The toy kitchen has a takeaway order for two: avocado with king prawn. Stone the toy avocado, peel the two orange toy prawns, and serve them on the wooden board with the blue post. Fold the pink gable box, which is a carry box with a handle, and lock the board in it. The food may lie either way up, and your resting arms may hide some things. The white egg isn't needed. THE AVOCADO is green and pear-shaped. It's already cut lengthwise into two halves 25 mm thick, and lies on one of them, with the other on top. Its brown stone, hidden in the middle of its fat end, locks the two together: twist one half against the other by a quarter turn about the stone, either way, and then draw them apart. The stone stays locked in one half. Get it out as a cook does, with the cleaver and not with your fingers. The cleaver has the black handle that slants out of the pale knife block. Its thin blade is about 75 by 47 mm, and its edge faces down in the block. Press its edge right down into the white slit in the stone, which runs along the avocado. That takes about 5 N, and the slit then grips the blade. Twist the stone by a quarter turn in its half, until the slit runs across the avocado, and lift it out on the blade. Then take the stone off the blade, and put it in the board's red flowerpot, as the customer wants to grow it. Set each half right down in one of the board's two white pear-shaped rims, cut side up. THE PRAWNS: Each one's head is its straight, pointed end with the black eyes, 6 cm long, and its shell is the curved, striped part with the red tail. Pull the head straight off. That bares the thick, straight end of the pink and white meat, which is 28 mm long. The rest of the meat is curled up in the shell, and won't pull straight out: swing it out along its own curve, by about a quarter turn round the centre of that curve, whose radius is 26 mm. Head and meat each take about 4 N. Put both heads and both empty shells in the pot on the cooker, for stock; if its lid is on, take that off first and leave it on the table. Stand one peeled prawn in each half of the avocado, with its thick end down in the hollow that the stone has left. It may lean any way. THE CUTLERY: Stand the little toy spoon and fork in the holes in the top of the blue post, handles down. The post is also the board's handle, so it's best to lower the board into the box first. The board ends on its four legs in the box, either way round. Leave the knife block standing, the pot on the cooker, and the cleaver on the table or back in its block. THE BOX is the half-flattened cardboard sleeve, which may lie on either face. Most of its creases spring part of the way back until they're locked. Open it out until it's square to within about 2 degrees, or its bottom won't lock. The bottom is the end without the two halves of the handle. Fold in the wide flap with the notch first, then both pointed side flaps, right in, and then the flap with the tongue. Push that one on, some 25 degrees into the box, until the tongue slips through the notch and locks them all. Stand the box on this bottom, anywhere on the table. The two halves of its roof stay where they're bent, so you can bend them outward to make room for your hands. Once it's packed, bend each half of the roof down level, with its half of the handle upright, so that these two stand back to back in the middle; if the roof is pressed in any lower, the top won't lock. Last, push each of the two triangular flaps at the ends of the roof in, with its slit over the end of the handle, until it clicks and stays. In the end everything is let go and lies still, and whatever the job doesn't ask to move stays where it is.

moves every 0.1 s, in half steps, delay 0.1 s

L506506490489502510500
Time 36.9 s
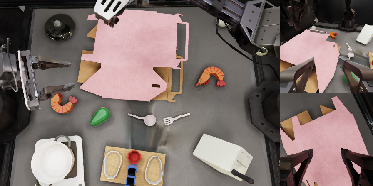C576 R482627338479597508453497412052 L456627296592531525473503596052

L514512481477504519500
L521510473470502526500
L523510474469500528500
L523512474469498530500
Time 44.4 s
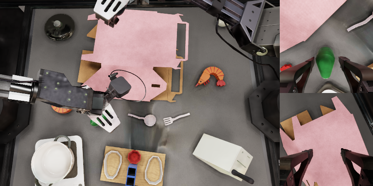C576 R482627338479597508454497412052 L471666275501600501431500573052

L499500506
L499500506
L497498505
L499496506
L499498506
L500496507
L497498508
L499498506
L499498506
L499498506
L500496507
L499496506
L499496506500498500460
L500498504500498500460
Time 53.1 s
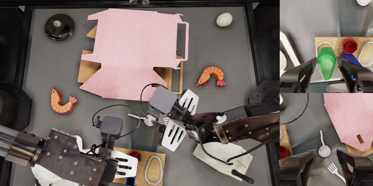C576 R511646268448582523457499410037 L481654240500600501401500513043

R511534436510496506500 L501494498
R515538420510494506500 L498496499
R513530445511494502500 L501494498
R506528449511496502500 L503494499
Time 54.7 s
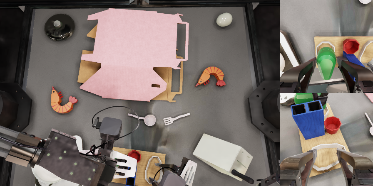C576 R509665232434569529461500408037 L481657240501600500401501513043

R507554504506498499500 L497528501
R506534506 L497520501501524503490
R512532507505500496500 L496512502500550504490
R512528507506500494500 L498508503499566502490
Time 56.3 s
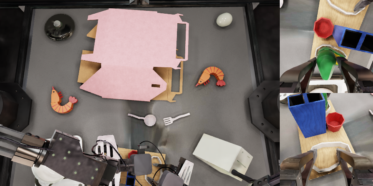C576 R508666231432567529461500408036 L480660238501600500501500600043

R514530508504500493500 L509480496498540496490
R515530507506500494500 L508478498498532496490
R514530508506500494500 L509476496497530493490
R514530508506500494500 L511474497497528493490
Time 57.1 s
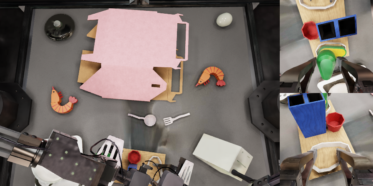C576 R508666231432567529461500408036 L480656238500600500534500594043

R514530508506500494500 L509464496496502495490
R514528508506500494500 L512464496496502495490
R515532509507500493500 L511464497496502495490
R514530508506500494500 L510466499499502494490
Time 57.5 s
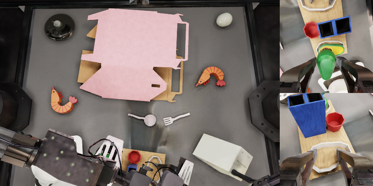C576 R508666231432567529461500408036 L480652238500600500534500594043

R514528508506500494500 L510468499499500494490
R515530507504500493500 L511466497497500493490
R513530506506500494500 L509468496497502493490
R514528508506500494500 L511472497497500493490
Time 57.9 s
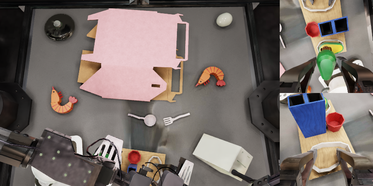C576 R508666231432567529461500408036 L480649238500600500535500594043

R515530507506500494500 L509480496
R513528506506500494500 L510482495
R514530508507500493500 L509484496
R515530507506500494500 L509484496
R514530508506500494500 L509484496
R514532508505500492500 L509484496
R514530508504500493500 L509484496
R515530507506500494500 L509484496
R515530507506500494500 L509484496
R514530508506500494500 L509484496
R514530508504500493500 L509484496
R514530508504500493500 L509484496
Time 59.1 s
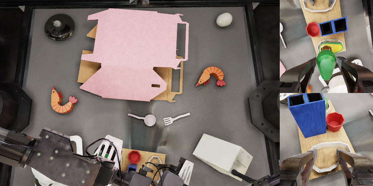C576 R508666231432567529461500408036 L480648238501600499535500594043

R514530508506500494500 L507488497
R515528507506500494500 L507488497
R515530507506500494500 L507490497
R514530508504500493500 L507490497
R514530508506500494500 L507490497
R514530508504500493500 L507490497
R513528506504500493500 L507490497
R515530507506500494500 L507490497
R513528506506500494500 L506490499
R513528506504500493500 L507490497
R514530508504500493500 L504490498
R514530508504500493500 L507490500
R515530507506500494500 L507490497
R514530508506500494500 L507492500
R514530508504500493500 L506492499
R509502508503500495500 L506484520506506494490
R506470506 L505476541512510491490
R502442508500502500500 L502472558518512490490
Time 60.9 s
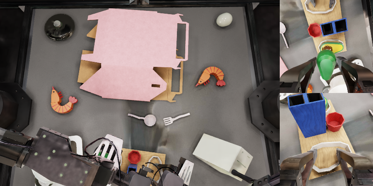C576 R509665232433569529461501408036 L481645241505600504538495592043

R495440504 L499480551516508493490
R492434521492504509500 L501476552515508491490
R494432536488504511500 L503472556516510489490
R496428552485504512500 L507462561518512486490
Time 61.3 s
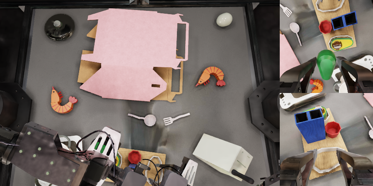C576 R508654233431568526461495408036 L481641247510599511543485589043

R498448546489504510500 L506472551514508490490
R499456551486504510500 L505472548515510488490
R499460558484504514500 L504470550518512486490
R497454566481506516500 L506466551521514485490
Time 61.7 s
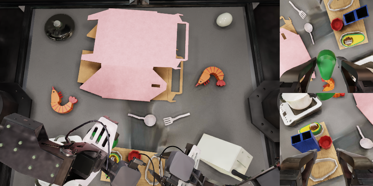C576 R508645242427565520459482410036 L481636255519596520547473584043

R495454572481506516500 L505470545521514485490
R496456571479506515500 L506472539521516485490
R497458566482506514500 L506474532521516485490
R498458567482504514500 L505476529521516485490
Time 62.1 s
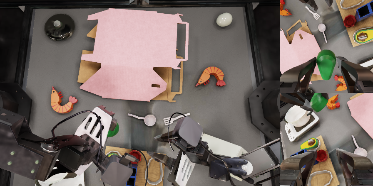C576 R506634255420559514459463417036 L482629262532590530550457575043

R498458564479504515500 L506474525522518483490
R496464559480504513500 L507478523521516485490
R495462558479502515500 L508480521524516484490
R495460558476500516500 L509478520527518484490
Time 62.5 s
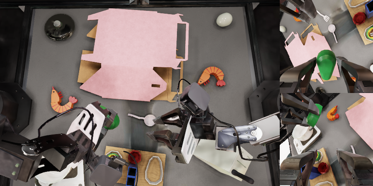C576 R506626264415552508461449423036 L483626266542583537552445565043

R496470545481500512500 L508482514520514487490
R496468545481496512500 L508482514521514485490
R494462541475494513500 L508480514525516483490
R494472536480496509500 L506484509519514484490
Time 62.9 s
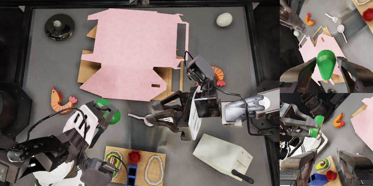C576 R505616272410543499469434432036 L484621268554572543551431552043

R493468531478492510500 L507488507521516485490
R489454521474484512500 L509484508526518481490
R490468520481488507500 L507490504520514487490
R488474511487482502500 L506492501520514487490
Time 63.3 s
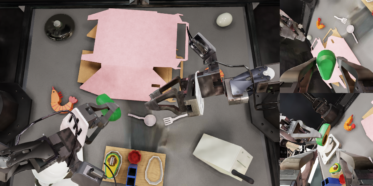C576 R504608277407535487479421442036 L485618269566560546547420537043

R484474495483474501500 L509488501525518483490
R484480481480468495500 L510486495532522480490
R485492467480466490500 L511486490533522478490
R486502451485462486500 L511492486534522479490
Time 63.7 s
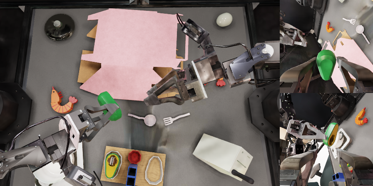C576 R503603274411533468487415449036 L486615268576545546540411521043

R488508443487462483500 L512498481533524481490
R485510437487462483500 L512498477534524479490
R483512433487462483500 L511500471534524479490
R485510453491474488500 L509506466536522480490
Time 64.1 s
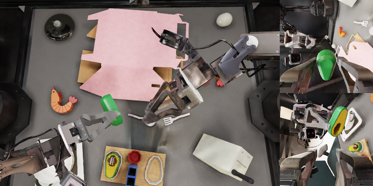C576 R502603263425537446490412453036 L488613265588525542527404499043

R489508477497488493500 L511508460536522480490
R492510490 L509512451536522480490
R490506496 L510516443534524479490
R490508496 L509522433534524479490
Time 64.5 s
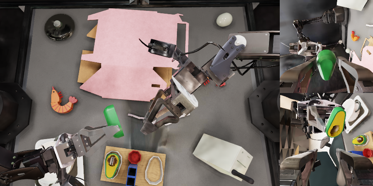C576 R502604260428538441491412454036 L490613256595502531510403476043

R489506495 L508522430532522480490
R489508498 L504520448525514487490
R482512484498498499500 L501518461518510490490
R472516473498496496500 L503516472511508493490
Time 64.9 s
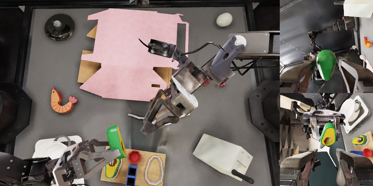C576 R501604259429538441491412454036 L491614248597490523499407464043

R469518467498494496500 L502516473511508493490
R472516473 L503514476509506494490
R475514480498498499500 L503512480508504495490
R477510481 L502510485505504496490
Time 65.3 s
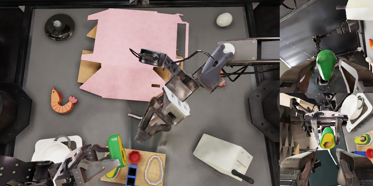C576 R498606255431538439490411455036 L491615243597485518494409459043

R478510482500496500500 L504506486505504496490
R480510483 L504506486505502496490
R480512483 L505506484505502496490
R482510484500498500500 L504506486503502495490
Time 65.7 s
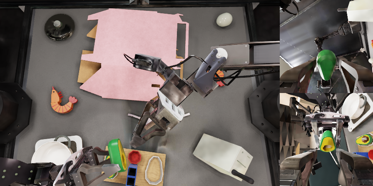C576 R496607253432538438491411455036 L491616242597483516492410457043

R486508489 L503506492
R490506494 L502504497
R490506496 L502506497
R492508495 L503506499
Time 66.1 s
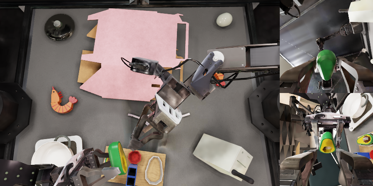C576 R496607252432538437491411455036 L491616241597482516490411456043

R492508495 L503506499
R490506496 L503506499
R492506495 L501506498
R490508496 L503504499
R490506496 L503506499
R490508496 L501504498
R492508495 L501508498
R490506496 L503506499
R490506496 L503506499
R490506496 L503506499
R492506495 L502506501
R492508495 L503506499
R490506496 L501504498
R492506495
R492506497
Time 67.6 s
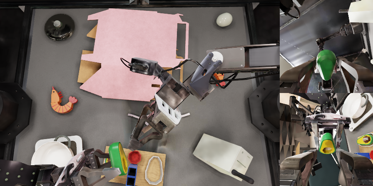C576 R495607252432538437491411455036 L492616240597482516490411456043

R492502497 L500506500
R495504497 L501504498
R495504497
R495504497
R495504497
R495504497
R495504497
R495504497
R495504497
R494504499
R495504497
R495504497
R495504497
R495506497
R494504499
R495504497
R494504499
R495504497498500499516
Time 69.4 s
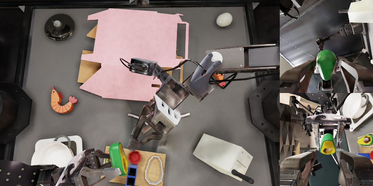C576 R495607252432538437491411455036 L492616240597481516490411456043

R495504497500498500516
R495506497500498500510
R494506499
R494504499
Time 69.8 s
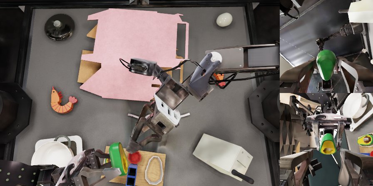C576 R495607251432538437492411455051 L492616240597481516490411456043

R496504500
R488514493499498497500
R481520481498496496500
R483516482
R482512480
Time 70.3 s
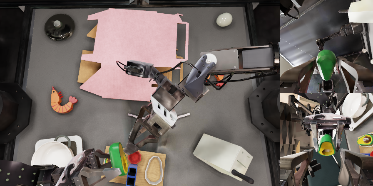C576 R493609250434539436490411456051 L492616240597481516490411456043

R479512485
R480512483
R487508487
R487508490
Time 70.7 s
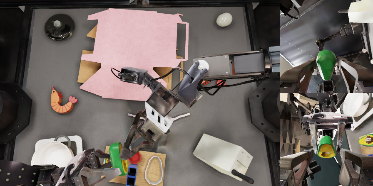C576 R491611248434539435491411456051 L492616240597481516490411456043

R484508488
R482510487
R483510485
R487508487
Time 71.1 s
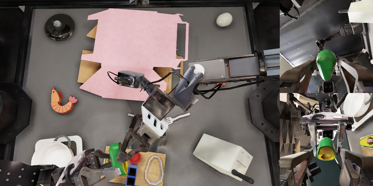C576 R489612246434539435490411456051 L492616240597481516490411456043

R491506492
R493502496
R495502497
R495504497
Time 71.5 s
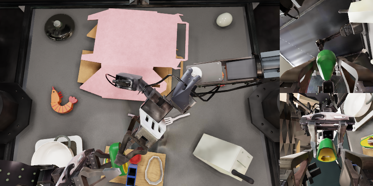C576 R489612245434539435491411456051 L492616240597481516490411456043

R495502497
R495502497
R495502497
R495502497
R495504497
R495502497
R496504495
R495502497
R495502497
R495502497
R497504498
R497504498500500500460
R495502497500500500460
R495502497500500500462
R497504498500498500466
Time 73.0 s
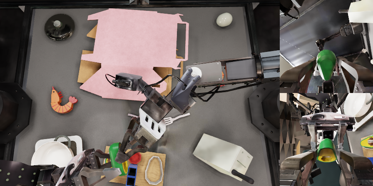C576 R489612245434539435491411456035 L492616240597481516490411456043

R495506497500498500466
R495504497500500500466
R495504497
R495502497
